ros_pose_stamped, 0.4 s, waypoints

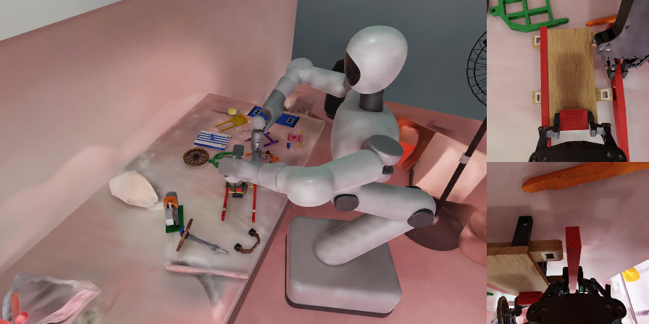R 402 -6 44, -2 50 -87, -100 -4 0, 12. L 476 76 65, 2 -50 -87, -100 -4 0, 40. Camera 349 975 1016, 8 -74 -66, -99 -11 0
right_pose: {position: {x: 0.4022, y: -0.0058, z: 0.0441}, orientation: {x: -0.697, y: 0.669, z: 0.185, w: 0.178}}
right_gripper: {position: 0.0118}
left_pose: {position: {x: 0.4764, y: 0.0759, z: 0.0647}, orientation: {x: 0.698, y: -0.668, z: 0.186, w: 0.178}}
left_gripper: {position: 0.0400}

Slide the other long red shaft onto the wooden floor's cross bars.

right_pose: {position: {x: 0.4072, y: -0.0061, z: 0.0452}, orientation: {x: -0.698, y: 0.669, z: 0.184, w: 0.179}}
right_gripper: {position: 0.0000}
left_pose: {position: {x: 0.4755, y: 0.0762, z: 0.0648}, orientation: {x: 0.697, y: -0.669, z: 0.186, w: 0.180}}
left_gripper: {position: 0.0000}
